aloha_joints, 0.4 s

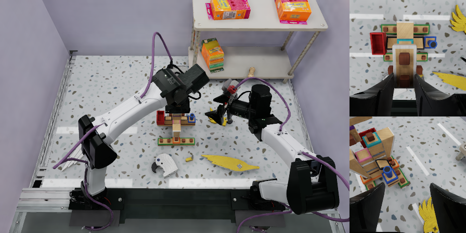R joints 10 72 39 11 -49 -18, 319 -132 178, 48 84 -26, 87 -49 0, 70. L joints -54 111 118 -79 -24 -51, 274 5 226, 50 0 -87, 2 -100 1, 31. Camera -170 15 961, 49 0 -87, 0 -100 1
[-0.941, 1.934, 2.061, -1.375, -0.418, -0.894, 0.36, 0.174, 1.264, 0.672, 0.192, -0.859, -0.315, 0.80]

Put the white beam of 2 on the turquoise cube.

[-0.944, 1.919, 1.985, -1.322, -0.419, -0.895, 0.00, 0.174, 1.263, 0.672, 0.192, -0.859, -0.315, 0.82]
